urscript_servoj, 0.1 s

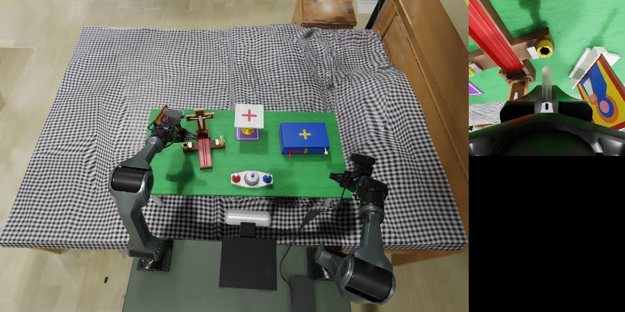R joints -20 67 -41 4 39 -7, 269 -382 457, 50 -14 -85, 27 96 0, 29. L joints -5 110 -71 -1 26 4, 463 253 389, 52 -6 -85, 14 99 1, 12. Camera -138 21 1347, 47 1 -88, 5 -100 2
servoj([-0.3484, 1.1766, -0.7173, 0.0714, 0.6825, -0.1168]) # right
rq_move(170) # right
servoj([-0.0816, 1.9243, -1.2442, -0.0146, 0.4597, 0.0691]) # left
rq_move(218) # left

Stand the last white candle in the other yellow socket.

rq_move(169) # right
servoj([-0.0842, 1.9585, -1.2329, -0.0141, 0.4415, 0.0661]) # left
rq_move(238) # left
